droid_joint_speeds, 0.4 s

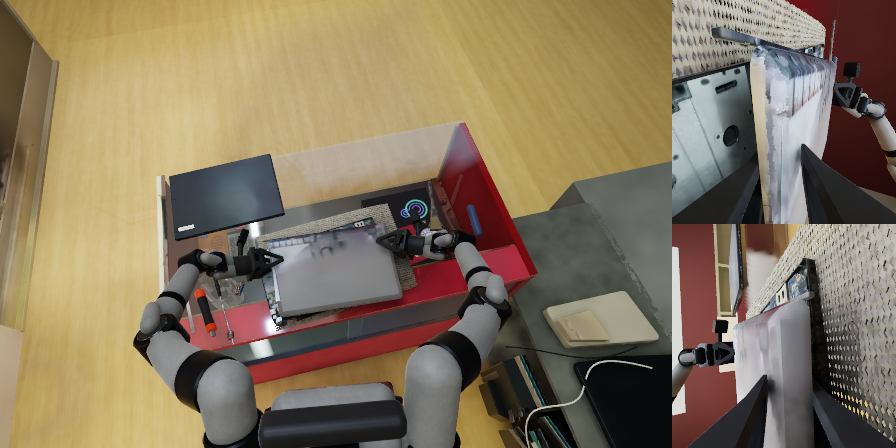R joints -40 35 -50 -47 89 44 -50, 507 -159 36, 32 87 -37, 4 -40 -92, 29. L joints -40 39 -54 -56 96 51 -42, 464 151 39, 23 -88 -41, 6 -40 91, 27. Camera -15 -18 1162, 47 -1 -88, -5 -100 -2

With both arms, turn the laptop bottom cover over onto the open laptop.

[0.00, 0.00, 0.00, 0.00, 0.00, 0.00, 0.01, 0.74, 0.00, 0.01, 0.00, -0.01, 0.00, 0.00, 0.00, 0.78]
